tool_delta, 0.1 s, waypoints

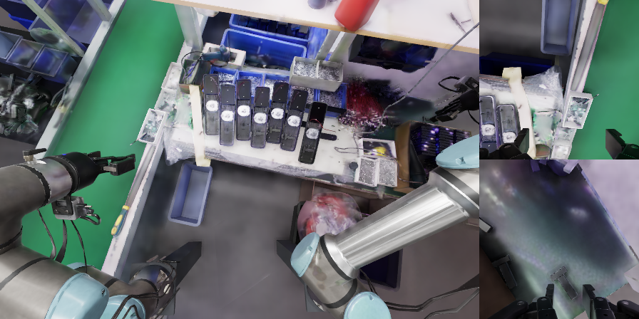R 841 728 378, -1 100 2, 71 -1 70, 36. L -319 490 134, 4 88 48, -100 0 8, 87. Camera 767, 1 97 25, 100 -1 0

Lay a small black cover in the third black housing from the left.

R498500510502498432489 L500500500500501500501
